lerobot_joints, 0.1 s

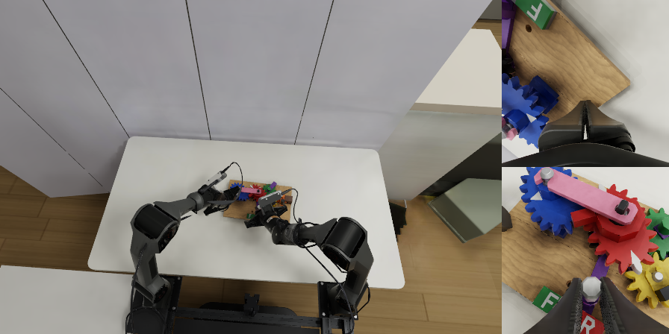R joints 57 108 -39 52 -27 -31, 296 -28 71, 64 32 -70, 44 -90 -1, 13. L joints -29 110 -55 0 20 -67, 333 102 33, 29 -18 -94, -55 77 -32, 0. Camera -95 6 1091, 49 0 -87, 3 -100 1
{"right_j1.pos": 57.1, "right_j2.pos": 107.7, "right_j3.pos": -39.1, "right_j4.pos": 52.0, "right_j5.pos": -26.7, "right_j6.pos": -30.9, "right_grip.pos": 13, "left_j1.pos": -29.0, "left_j2.pos": 109.8, "left_j3.pos": -55.3, "left_j4.pos": -0.1, "left_j5.pos": 20.1, "left_j6.pos": -67.4, "left_grip.pos": 0}

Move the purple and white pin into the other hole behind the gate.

{"right_j1.pos": 58.2, "right_j2.pos": 109.2, "right_j3.pos": -41.2, "right_j4.pos": 54.8, "right_j5.pos": -26.5, "right_j6.pos": -33.1, "right_grip.pos": 0, "left_j1.pos": -29.0, "left_j2.pos": 111.8, "left_j3.pos": -53.6, "left_j4.pos": 0.4, "left_j5.pos": 21.0, "left_j6.pos": -67.8, "left_grip.pos": 0}
